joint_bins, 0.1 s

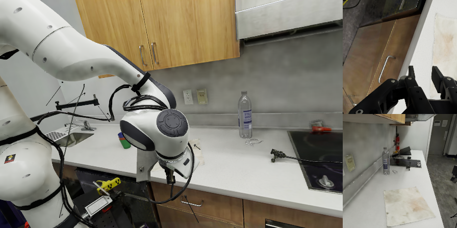R joints -2 -7 -29 -153 46 128 -33, 375 -77 143, 21 59 -78, 47 64 61, 30. Camera 125 -570 542, 50 81 -31, 81 -57 -17

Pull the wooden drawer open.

118 154 132 139 153 113 111 88
